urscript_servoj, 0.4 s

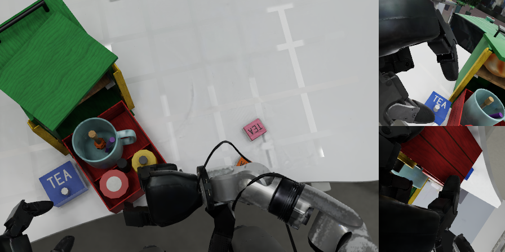R joints -32 -14 52 17 -95 -30 -33, 227 97 66, 34 39 -86, -38 89 26, 69, tips -12 46 131, -11 126 129, -47 46 60. L joints 47 46 19 -44 -1 18 15, 200 233 180, 46 -49 -74, -88 -31 -35, 47, tips -1 -55 129, -1 -111 136, -43 -44 60. Camera 124 45 951, 23 -5 -97, -20 -98 0
servoj([-0.5503, -0.2519, 0.9162, 0.3014, -1.6573, -0.5173, -0.5815]) # right
rq_move(77) # right
set_thumb([-0.012, 0.046, 0.131]) # right
set_index([-0.011, 0.126, 0.129]) # right
set_middle([-0.047, 0.046, 0.060]) # right
servoj([0.8241, 0.7965, 0.3314, -0.7712, -0.0150, 0.3223, 0.2554]) # left
rq_move(127) # left
set_thumb([-0.001, -0.055, 0.129]) # left
set_index([-0.001, -0.111, 0.136]) # left
set_middle([-0.043, -0.044, 0.060]) # left

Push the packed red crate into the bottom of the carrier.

servoj([-0.6407, -0.1894, 0.9089, 0.4677, -1.6591, -0.5216, -0.6455]) # right
rq_move(60) # right
rq_move(110) # left
set_thumb([0.000, -0.056, 0.129]) # left
set_index([-0.001, -0.110, 0.136]) # left
